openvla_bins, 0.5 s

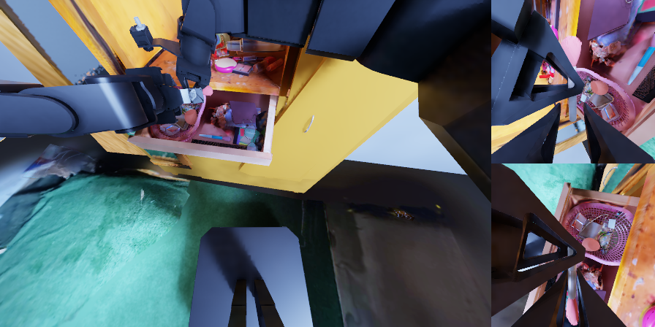R -144 -184 359, -43 45 79, -14 -89 43, 13. L -180 -177 349, 7 -53 85, 7 85 53, 35. Base. Camera 247, 0 -50 -87

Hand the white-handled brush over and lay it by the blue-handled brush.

154 142 165 139 146 148 0 115 136 105 113 140 115 135 128 128 128
